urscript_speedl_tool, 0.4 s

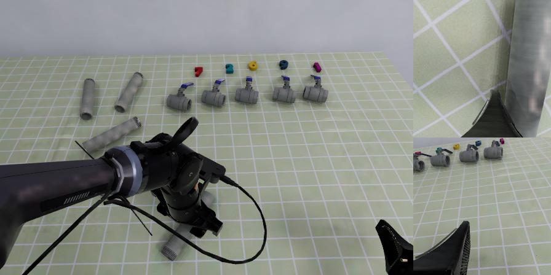R 314 414 138, -6 35 94, 99 15 1, 100. L -47 519 195, 1 100 0, 84 -1 -54, 50. Camera 551, -2 78 62, 100 2 0

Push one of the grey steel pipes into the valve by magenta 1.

speedl(in_tool([0.000, 0.000, 0.000, 0.00, 0.00, 0.00]), a=5) # right
rq_move(0) # right
speedl(in_tool([0.001, 0.000, 0.007, 0.00, 0.00, 0.00]), a=5) # left
rq_move(128) # left
